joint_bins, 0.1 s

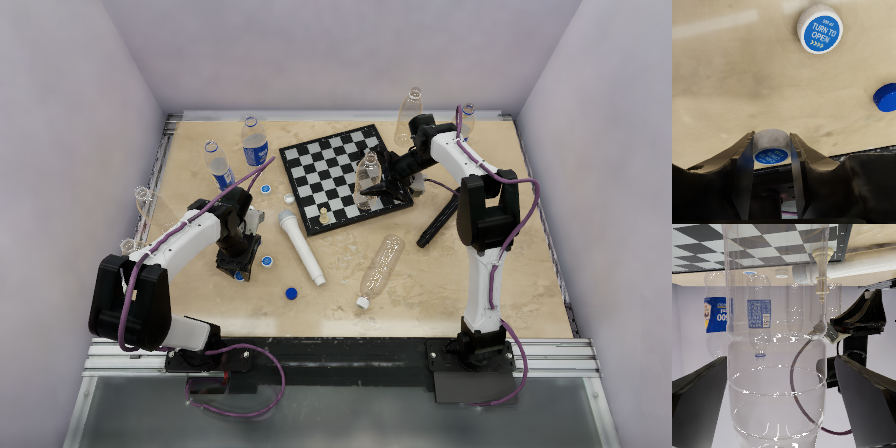R joints 12 126 102 -57 -47 102, 420 -65 135, -4 74 -67, -100 -7 -1, 86. L joints -15 81 48 -54 3 -4, 187 243 59, 3 -6 -100, -20 -98 5, 29. Camera -161 1 968, 47 1 -88, 0 -100 -1

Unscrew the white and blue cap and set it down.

126 128 129 125 128 126 255 128 131 125 134 128 128 0
